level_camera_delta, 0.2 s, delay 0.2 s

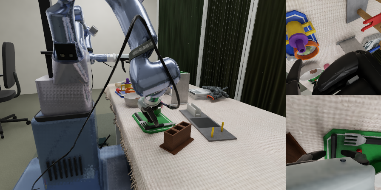R 41 259 515, 29 96 1, -36 10 93, 31, tips -11 71 132, -10 124 138, -16 85 83, -34 84 78, -53 89 76. L -77 117 1122, 54 74 -41, 84 -45 30, 104, tips 19 35 127, 20 156 135, 23 85 77, 39 86 69, 57 92 62. Camera 286, 0 28 96, 100 0 0

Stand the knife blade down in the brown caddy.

R504510502500500500498
